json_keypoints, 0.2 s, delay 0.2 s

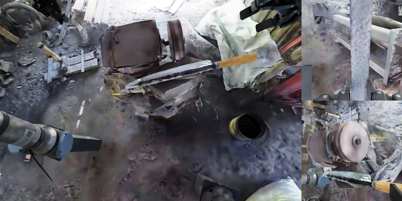R 531 -303 948, -15 70 -70, 28 -65 -71, 88. L 518 343 846, -20 -37 -90, 17 -92 34, 28. Camera 183 -209 1335, 21 22 -95, 30 -94 -15
{"right": {"points": [549.0, -387.0, 1031.9, 515.5, -268.3, 986.2, 545.9, -337.8, 909.9]}, "left": {"points": [543.0, 388.3, 954.9, 522.5, 321.4, 854.6, 514.4, 365.5, 838.2]}}

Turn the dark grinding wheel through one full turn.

{"right": {"points": [548.7, -389.6, 1034.0, 515.9, -270.9, 987.9, 546.5, -340.7, 911.9]}, "left": {"points": [586.9, 491.8, 816.5, 566.0, 443.9, 708.1, 560.9, 462.5, 702.7]}}
